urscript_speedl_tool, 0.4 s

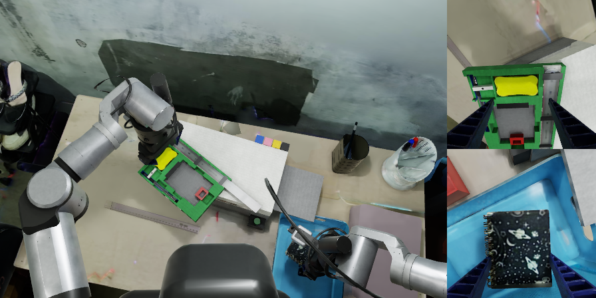R 267 1131 122, -20 97 14, 58 0 81, 78. L -149 1031 391, 2 100 0, 66 -1 75, 79. Camera 1221, 1 93 36, 100 -2 0

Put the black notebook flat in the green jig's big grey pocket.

speedl(in_tool([0.010, 0.003, -0.015, 0.00, 0.00, 0.00]), a=5) # right
rq_move(165) # right
speedl(in_tool([0.000, 0.000, 0.000, 0.00, 0.00, 0.00]), a=5) # left
rq_move(59) # left
